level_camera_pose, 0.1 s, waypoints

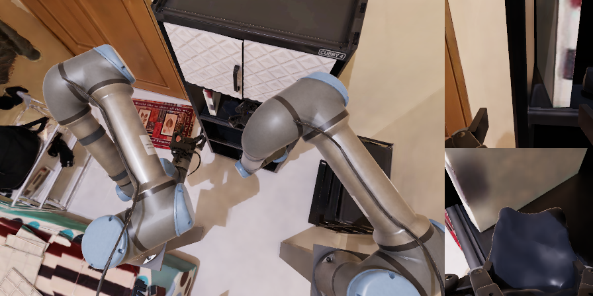R -21 982 521, -49 62 61, 78 1 63, 67. L -214 954 438, 21 14 97, 98 0 -21, 88. Camera 1618, -8 94 33, 100 8 0
R495746380451562561578501563067 L446739359521514597598500479088

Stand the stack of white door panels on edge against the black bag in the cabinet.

R493747384450560562578500563029 L446739360
